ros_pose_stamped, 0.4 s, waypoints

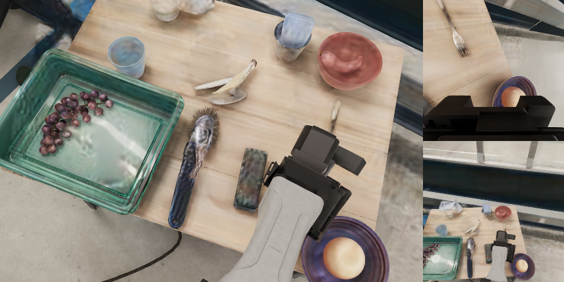R 313 -138 61, 15 -49 -86, -41 -82 39, 32. Camera 148 1 756, 37 12 -92, 31 -95 0
pose: {position: {x: 0.3135, y: -0.1378, z: 0.0611}, orientation: {x: 0.946, y: -0.186, z: 0.127, w: 0.233}}
gripper: {position: 0.0323}

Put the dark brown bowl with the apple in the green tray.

pose: {position: {x: 0.3102, y: -0.1381, z: 0.0491}, orientation: {x: 0.953, y: -0.175, z: 0.105, w: 0.224}}
gripper: {position: 0.0000}
